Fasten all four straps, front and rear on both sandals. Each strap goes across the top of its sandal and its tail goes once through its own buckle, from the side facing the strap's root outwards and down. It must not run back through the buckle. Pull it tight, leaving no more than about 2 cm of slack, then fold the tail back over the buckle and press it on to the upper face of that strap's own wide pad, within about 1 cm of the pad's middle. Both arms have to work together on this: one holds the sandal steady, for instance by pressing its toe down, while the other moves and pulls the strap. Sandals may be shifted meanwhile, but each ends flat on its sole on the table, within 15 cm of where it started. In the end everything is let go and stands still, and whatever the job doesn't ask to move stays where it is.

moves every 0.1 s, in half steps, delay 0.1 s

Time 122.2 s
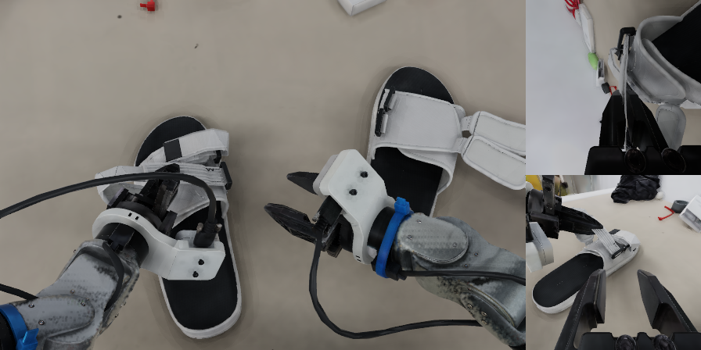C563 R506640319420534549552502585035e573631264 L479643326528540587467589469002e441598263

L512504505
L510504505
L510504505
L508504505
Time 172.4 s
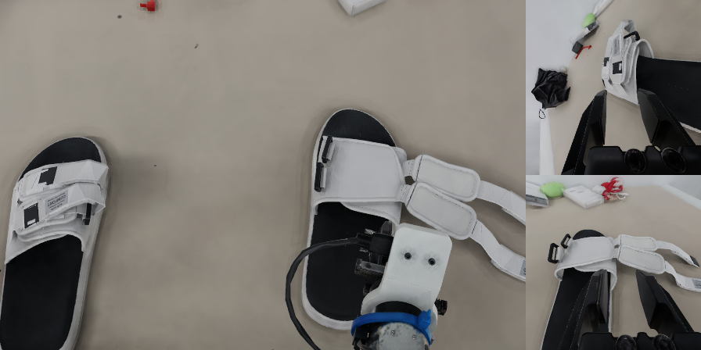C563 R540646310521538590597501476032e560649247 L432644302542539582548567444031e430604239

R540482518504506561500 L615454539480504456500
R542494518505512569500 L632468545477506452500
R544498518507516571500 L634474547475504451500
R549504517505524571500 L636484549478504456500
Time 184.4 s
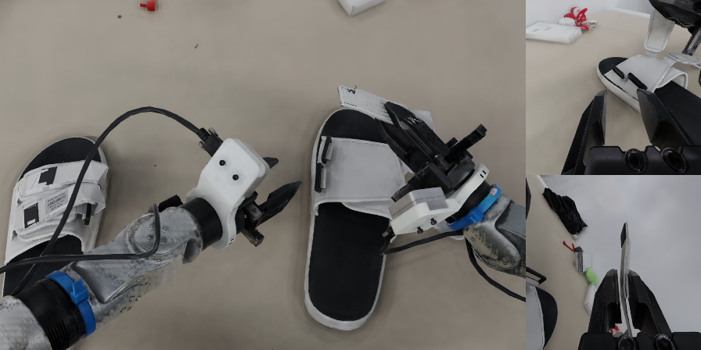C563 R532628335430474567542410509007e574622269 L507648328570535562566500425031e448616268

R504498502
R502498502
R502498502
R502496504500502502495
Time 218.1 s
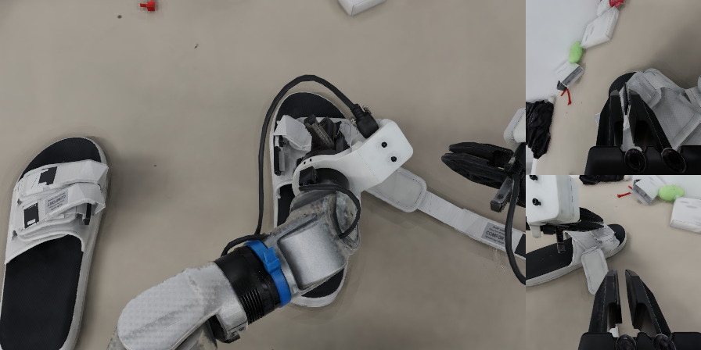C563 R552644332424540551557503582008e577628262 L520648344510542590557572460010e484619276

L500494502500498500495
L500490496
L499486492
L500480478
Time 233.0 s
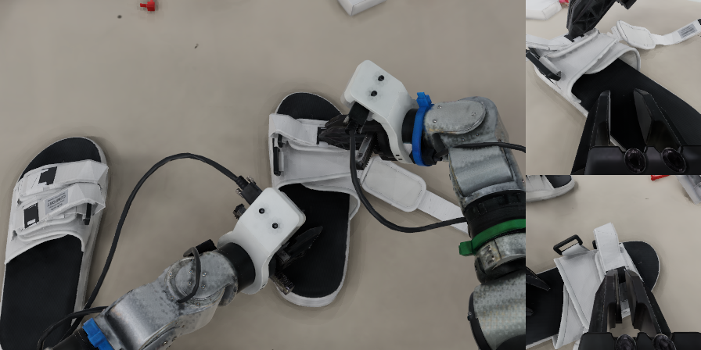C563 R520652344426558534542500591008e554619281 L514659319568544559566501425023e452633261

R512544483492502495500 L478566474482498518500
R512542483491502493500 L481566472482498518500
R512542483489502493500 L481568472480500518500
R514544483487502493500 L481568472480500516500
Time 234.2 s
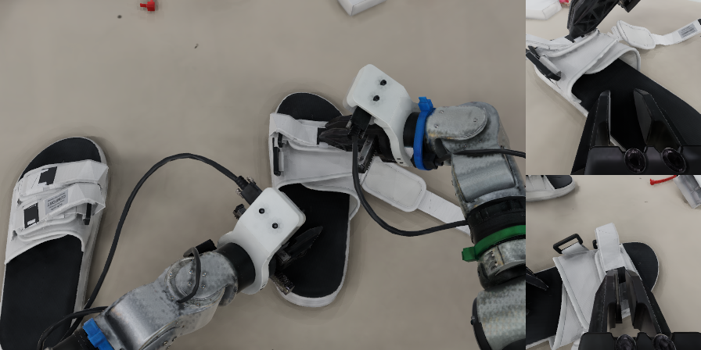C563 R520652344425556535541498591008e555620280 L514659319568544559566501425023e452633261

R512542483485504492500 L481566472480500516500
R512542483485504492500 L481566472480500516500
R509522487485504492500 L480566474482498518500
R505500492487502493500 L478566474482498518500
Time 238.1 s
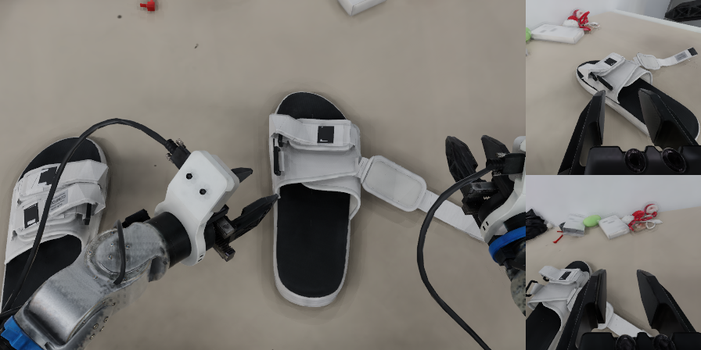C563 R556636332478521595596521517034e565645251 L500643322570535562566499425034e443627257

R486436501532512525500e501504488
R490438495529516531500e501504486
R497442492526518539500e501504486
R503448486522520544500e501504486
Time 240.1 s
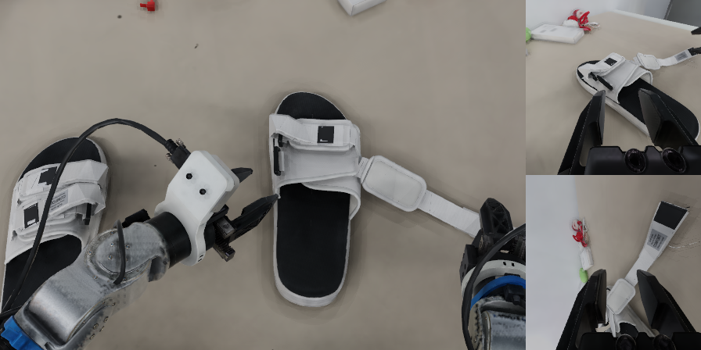C563 R561650313519547586498588453034e566648238 L500643322570535562566499425034e443627257

R502506496
R504502496
R504502498
R504500498
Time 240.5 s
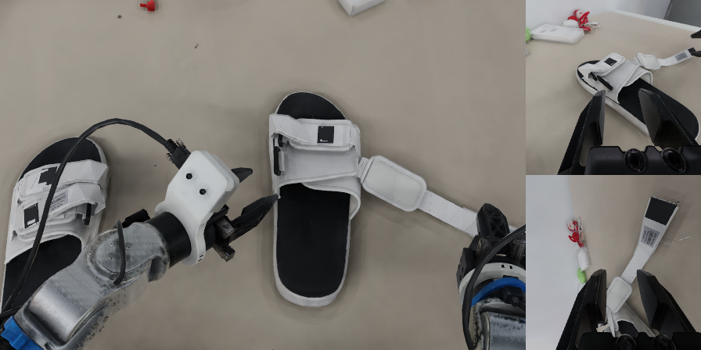C563 R561651312519549585496587451034e566648238 L500643322570535562566499425034e443627257

R506500499
R504500498
R504500498
hold
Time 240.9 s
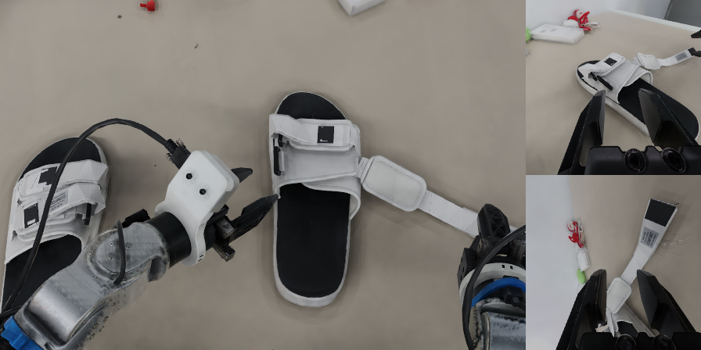C563 R561651312519549585496587451034e566648238 L500643322570535562566499425034e443627257

hold
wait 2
R479512506506498499500 L472504499
R459526510514498497500 L442506498
R461528510512498497500 L443502503
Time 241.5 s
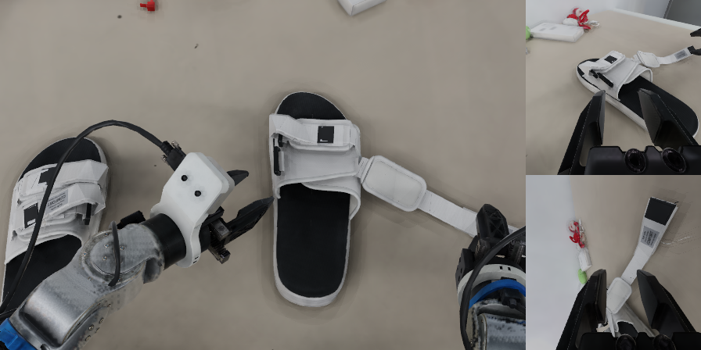C563 R559652313520547586496588453034e564648238 L497644322570536561566499425034e442626256

R455530510515498495506 L473496505
R445532513519498494506 L494496503
R442536518517496494505 L496498502
R449532525515496493500
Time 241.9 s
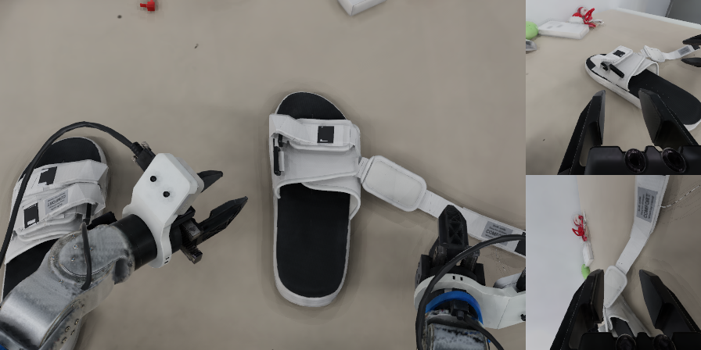C563 R552657315520538590497592462039e557651236 L492644322570535562566499425034e440625254

R466522537511496495500
R478516544506498497500
R491512547
R501510548
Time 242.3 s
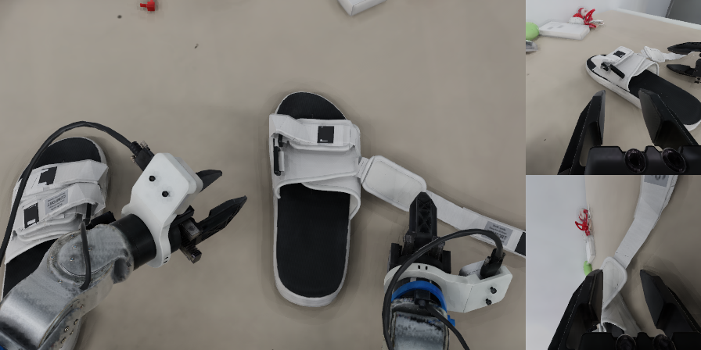C563 R547661322521532593501595468041e552652240 L492644322570535562566499425034e440625254

R508502539
R513496529
R517492512
R516492504
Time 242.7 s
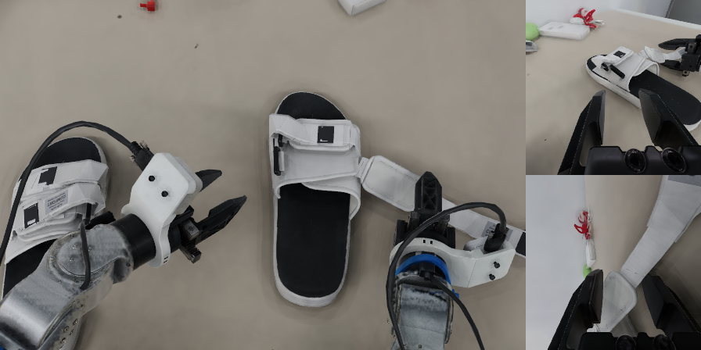C563 R550661327522532592501594467041e553651245 L492644322570535562566499425034e440625254

R512490499
R508492499
R506494497502498504493
R506496497502498504493
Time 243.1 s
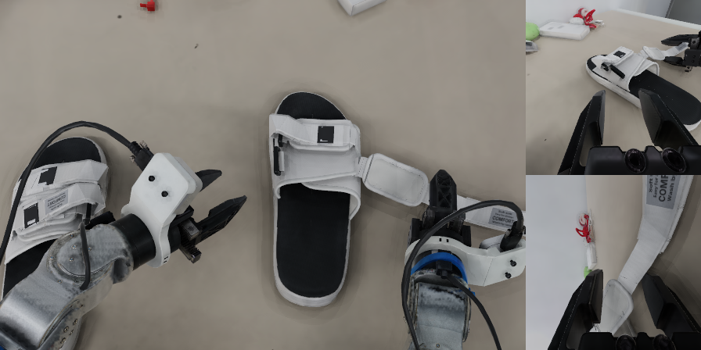C563 R554660327521532592501594467040e556650244 L492644322570535562566499425034e440625254

R508494497
R504492500502498502486
R500492502502498500486
R496492502502498500481
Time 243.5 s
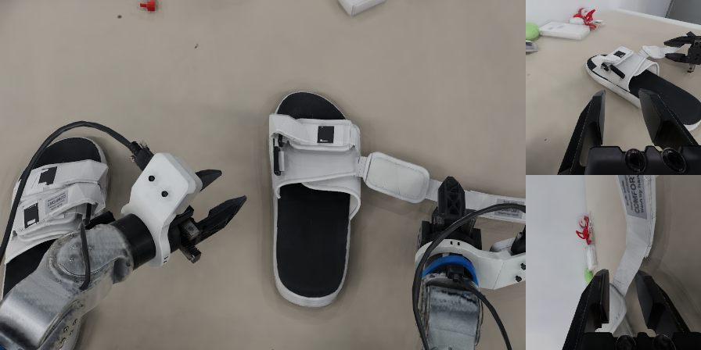C563 R556660326521532592500594467025e557650243 L492644322570535562566499425034e440625254

R494494501502498502487
R494494501502498502486
R494496501500498502491
R494496501
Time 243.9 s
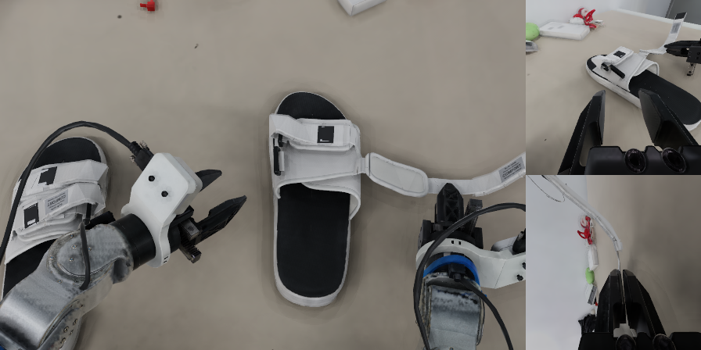C563 R556659326521532592500595468003e557650243 L492644322570535562566499425034e440625254

R496496502e490504497
R496496502e490504497
R498496502
hold
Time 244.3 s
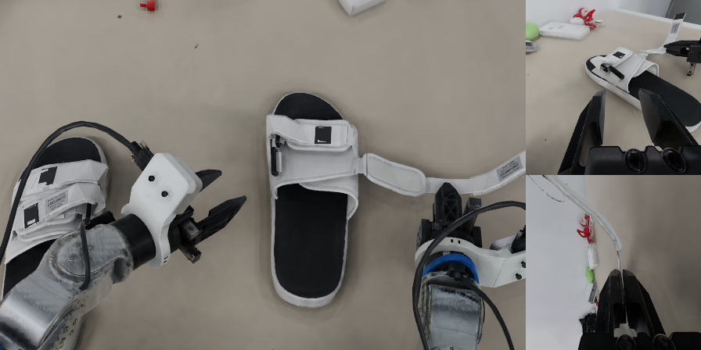C563 R555659327520532593499594467002e556651243 L492644322570535562566499425034e440625254

hold
hold
R498492504500492484499
R495486510501486470499
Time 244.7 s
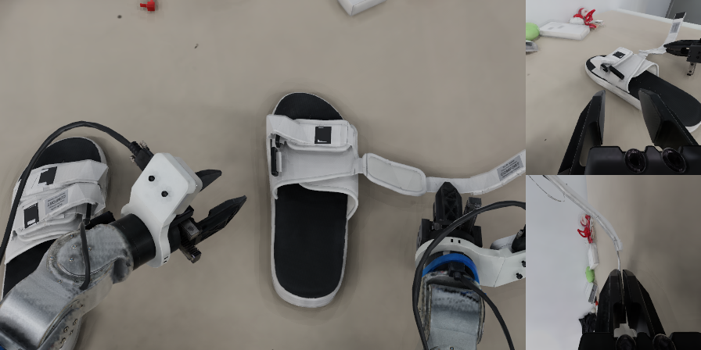C563 R555659327520532593500595467002e556650243 L492644322570535562566499425034e440625254

R493482513500482462499
R489482513500480462499
R487480513498480460499
R487478513498480460499
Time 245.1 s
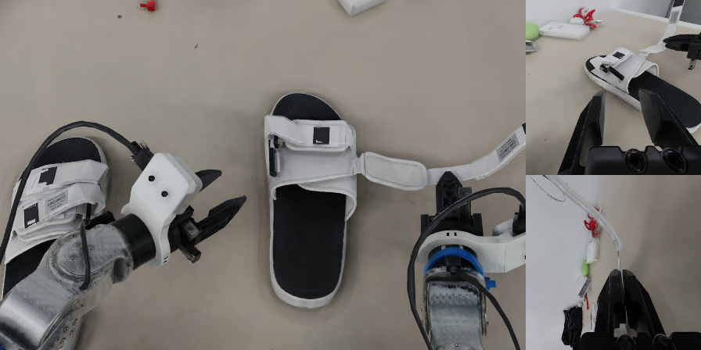C563 R555655329517527595526592469002e561648245 L492644322570535562566499425034e440625254

R487474513498480458499
R485472513500482458499
R485468511500482460499
R485468511500484460499
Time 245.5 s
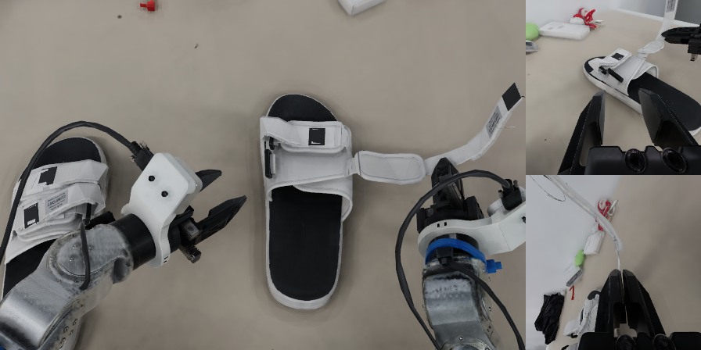C563 R553650331512524596552581473002e567645248 L492644322570535562566499425034e440625254

R485466511500484458499
R485466511502484458499
R483468510502484458499
R483470510502486458499
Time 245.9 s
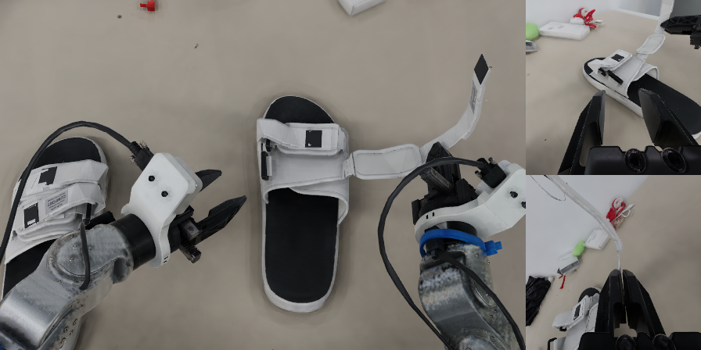C563 R551644333508521597574565480002e571641252 L492644322570535562566499425034e440625254

R481470510502488458499
R479472508502488458499
R477472508502488458499
R477474510502488458499
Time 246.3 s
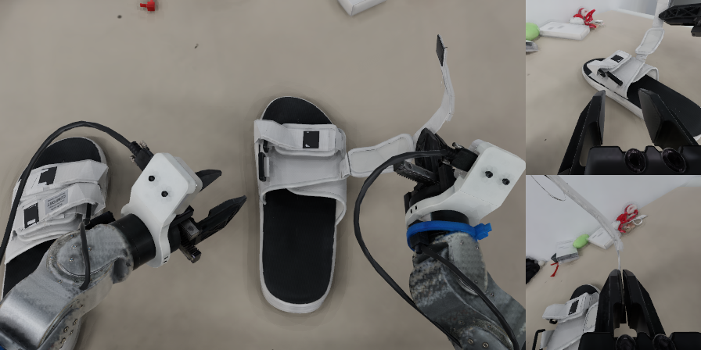C563 R547638334504518598589543489002e573637256 L492644322570535562566499425034e440625254

R479476510502488458499
R481478510502490458499
R483482508504492456499
R483484508504492456499
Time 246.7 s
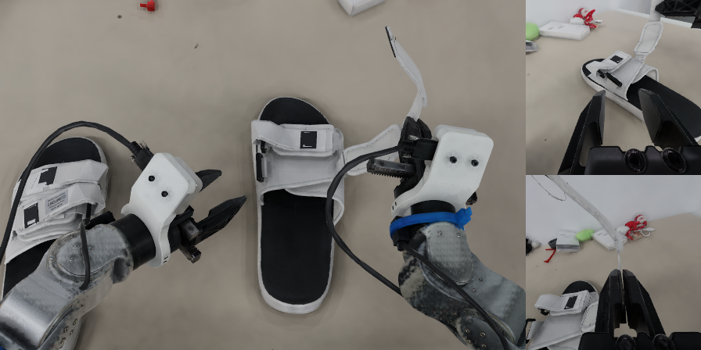C563 R541634336500516599598518497002e574632261 L492644322570535562566499425034e440625254

R487486509504492456499
R489486509504492456499
R489488509504494456499
R489488509504494456499
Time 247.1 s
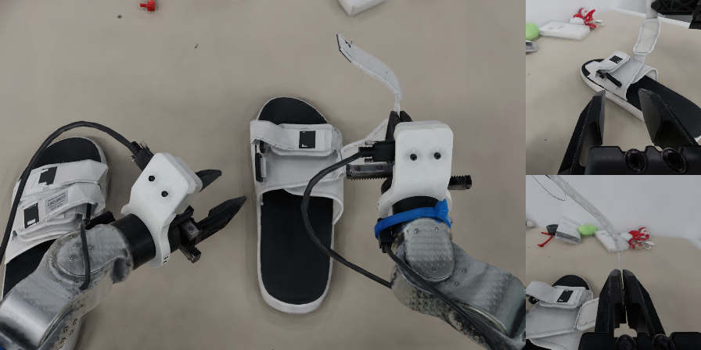C563 R537632337496514599599491505002e574628265 L492644322570535562566499425034e440625254

R491488509504494456499
R493488509506496456499
R493486509506494456499
R495486510508494457499
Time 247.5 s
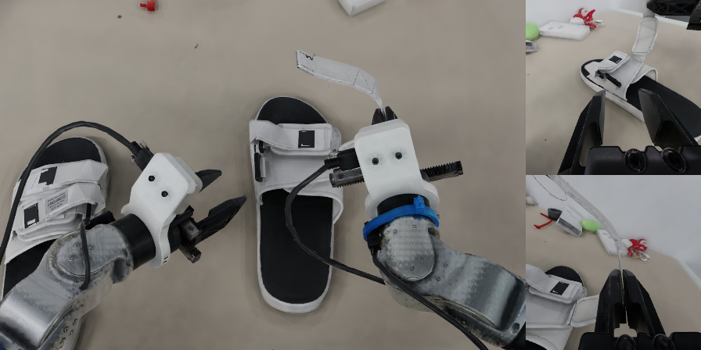C563 R533631337493513599593464511002e573624269 L492644322570535562566499425034e440625254

R497488510508494457499
R497486510508494459499
R499488508508494459499
R501488508510494459499
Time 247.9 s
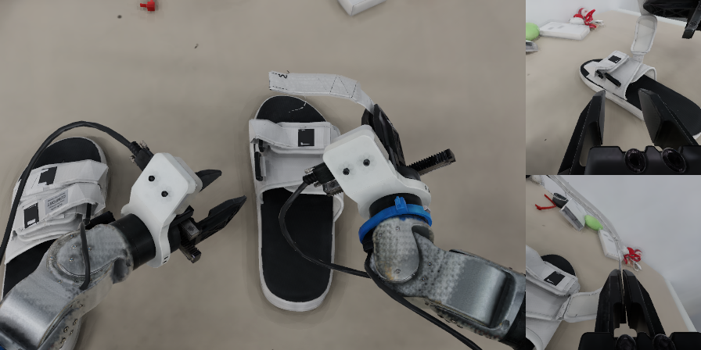C563 R530630337490512599579441515002e572621271 L492644322570535562566499425034e440625254

R503488508512492457499
R503488508512492457499
R503488508512492459499
R503488508514492459499
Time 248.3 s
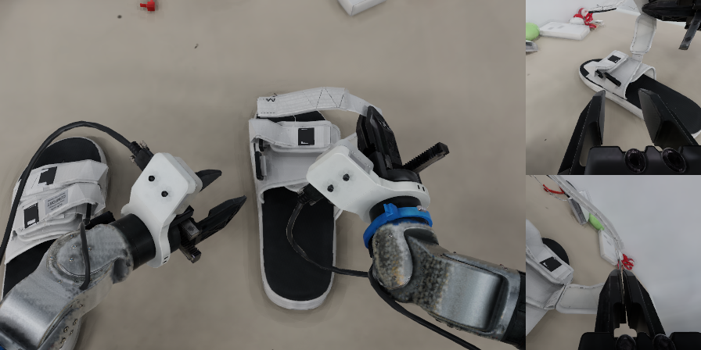C563 R529631337485511598559421518002e572617273 L492644322570535562566499425034e440625254

R503488508514492459499
R503488508514492459499
R505486509511496473499
R507484511507500489499
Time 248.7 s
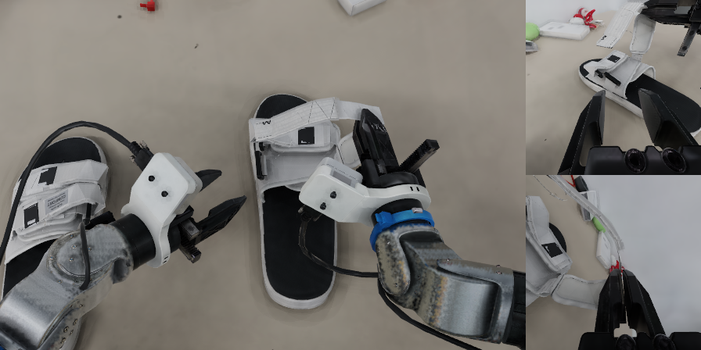C563 R527632337480510597537408517002e572614274 L492644322570535562566499425034e440625254

R509482511506504499499
R507480511506504501499
R507480511506504501499
R507480511506504503499
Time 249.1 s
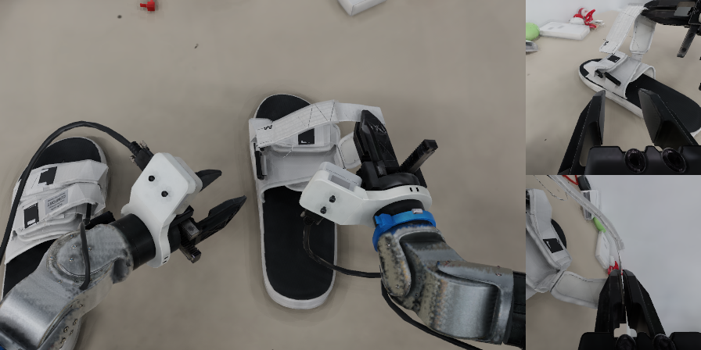C563 R527632337479510597533407516002e572614274 L492644322570535562566499425034e440625254

R507482511504504502499
R505484509
R504490504
R504498502
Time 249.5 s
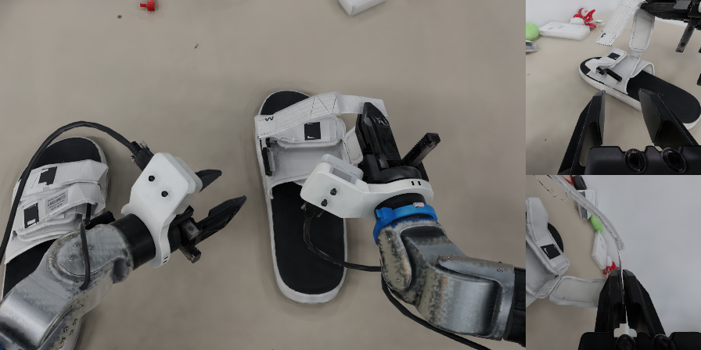C563 R528630338480508598534407514002e572613274 L492644322570535562566499425034e440625254

hold
hold
hold
hold
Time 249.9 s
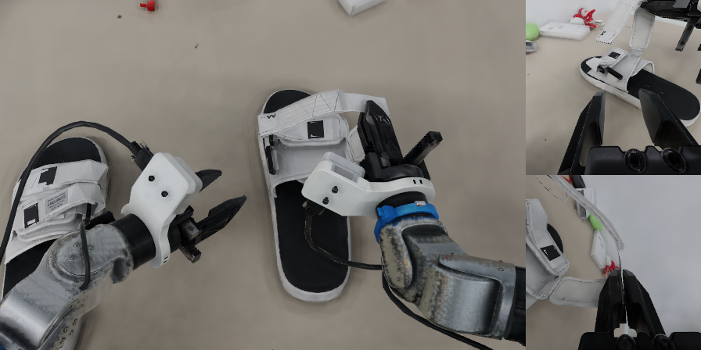C563 R528630338481508598534407514002e572613274 L492644322570535562566499425034e440625254

R498500500500500500514 L494500503
R498500500500498498510 L487500505
R494500499501494492511 L489500505
R488500499499488486505 L494498503
R482500496498480478500
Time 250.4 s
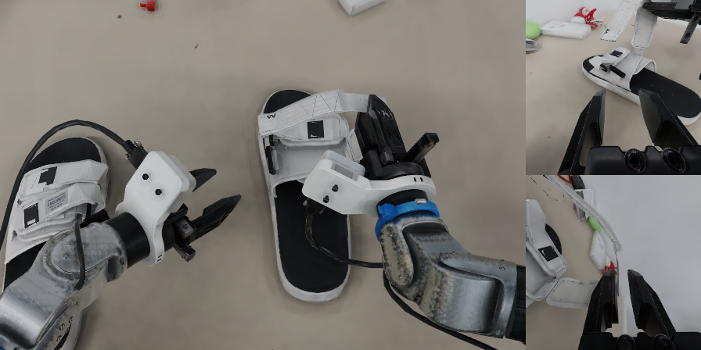C563 R528629338480507598533407514014e572613274 L491644323570535562566499425034e439625254

R476502496499476472500
R471504493497472466500
R471506493497470464500
R473508493496470463500
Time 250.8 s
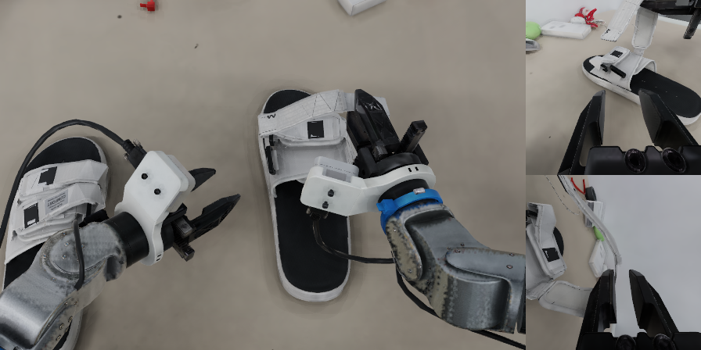C563 R524627338468512594514402517016e573607274 L490644323570535562566499425034e439625254

R472510495496470463500
R476512496496470463500
R480514498498472462500
R480518498498472462500
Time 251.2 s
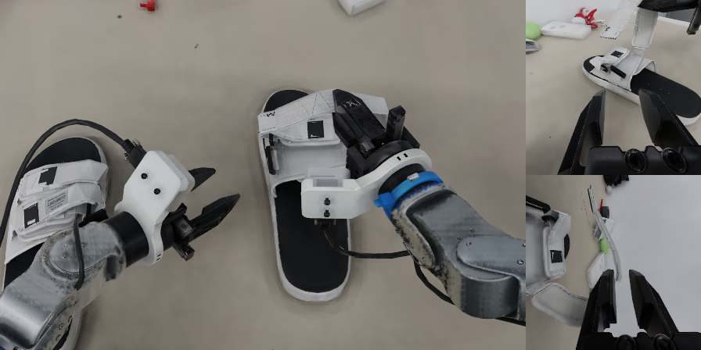C563 R519627337454520586490402518016e573601274 L490644323570535562566499425034e439625254

R482518498498472462500
R482518498496472463500
R484518500497472464500
R488518501497478468500
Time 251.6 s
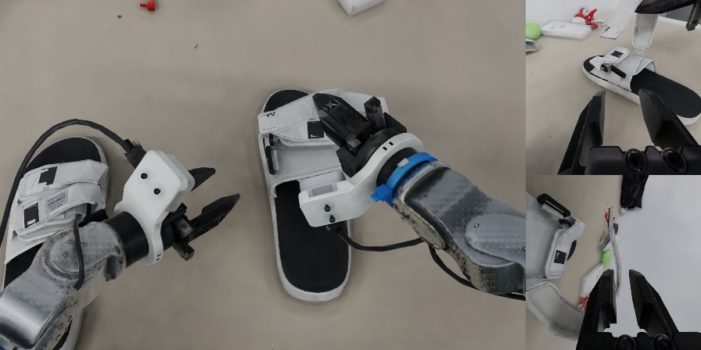C563 R515628337445530578469406515016e572598275 L490644323570535562566499425034e439625254

R490518499497480474500
R496514500498488484493
R500510502497494490493
R500508502499500494493
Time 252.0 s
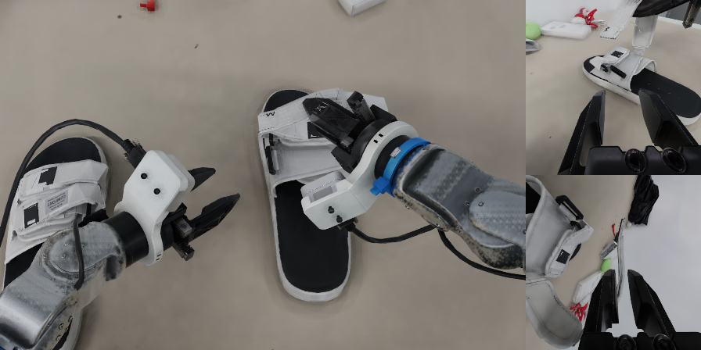C563 R512630336441539570453412510012e571596275 L490644323570535562566499425034e439625254

R500504502
R502504502
R502504500
hold
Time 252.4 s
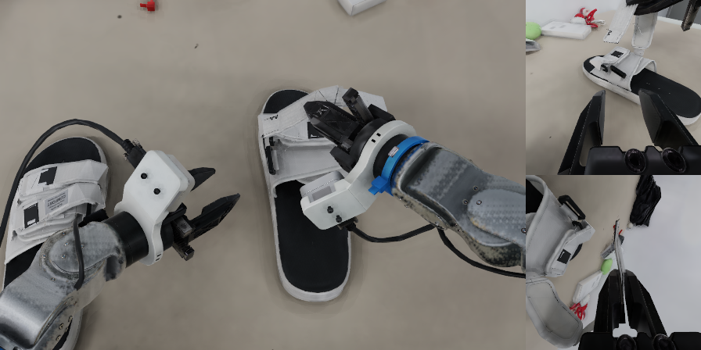C563 R512630337441541570452413510003e571595276 L490644323570535562566499425034e439625254

hold
R502504500502500500496
R504506498
R509514495512496501500
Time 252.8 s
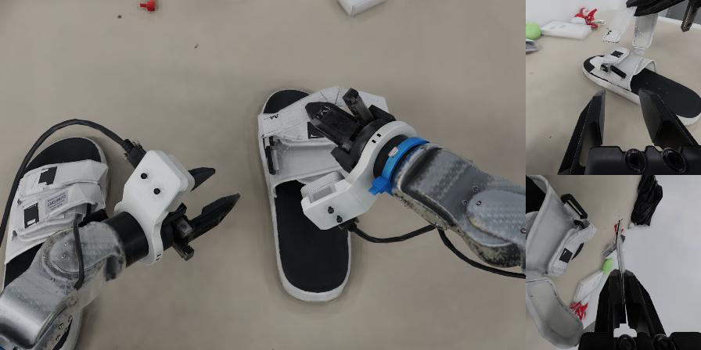C563 R513631337442541570451413510002e571595276 L490644323570535562566499425034e439625254

R517526492518494502500
R525532488522492502500
R523530488522492502499
R519526490522492502499
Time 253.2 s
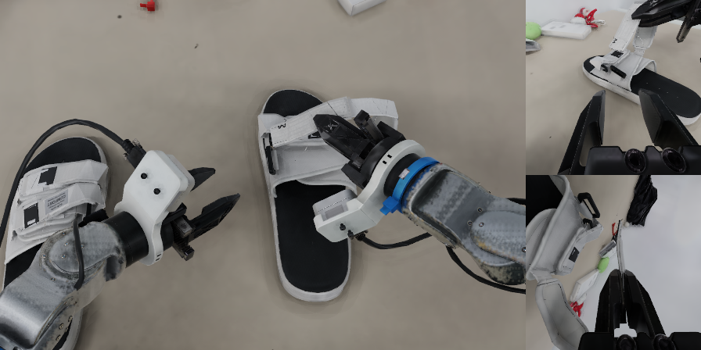C563 R515634336439534572452412501002e572598275 L490644323570535562566499425034e439625254

R513516493514494501499
R512514497512496501499
R513514495510498501499
R515518495510498499499
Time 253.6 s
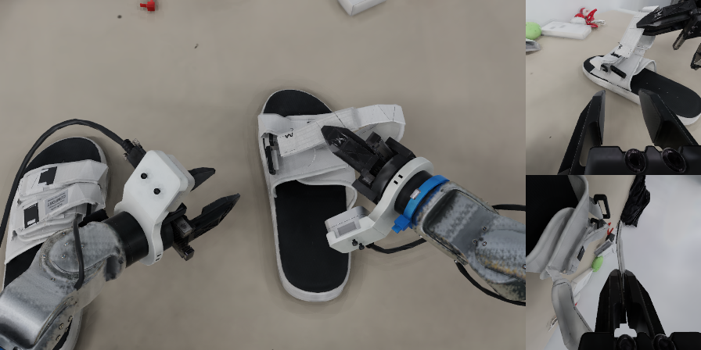C563 R517638334436525572454412489002e574602274 L490644323570535562566499425034e439625254

R511516495510496499499
R513518495510496501499
R513518493510498501499
R511514495506498501499
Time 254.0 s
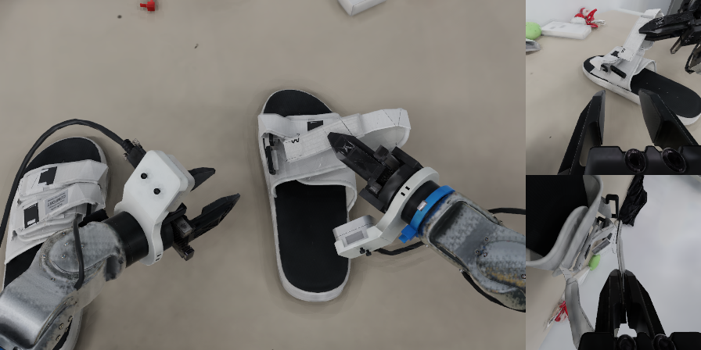C563 R519640333434520573455413483002e574604274 L490644323570535562566499425034e439625254

R504508496
R502506498
R502508496
R502508496
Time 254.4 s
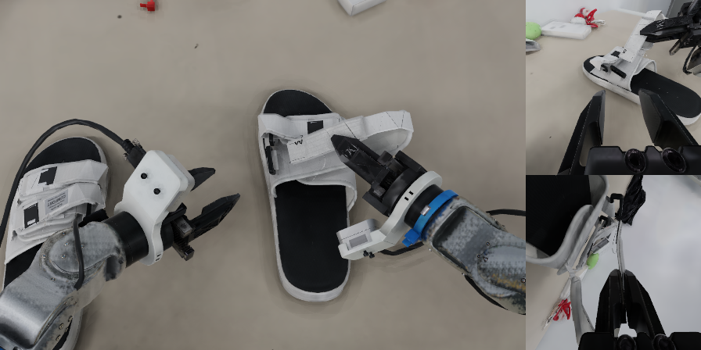C563 R520641333434518573455413480002e574605274 L490644323570535562566499425034e439625254

R502508496
R502506498
R502504498
hold
